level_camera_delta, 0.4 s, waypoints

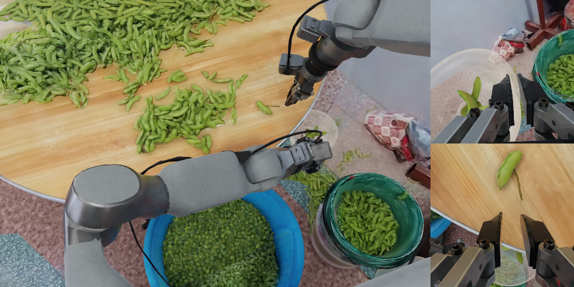R 184 768 523, -22 97 7, 26 0 96, 21. L 303 896 448, 69 57 44, 31 31 -90, 8. Camera 830, 0 89 46, 100 0 0

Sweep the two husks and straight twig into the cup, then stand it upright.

R460510500500463499501 L504500508500503500492
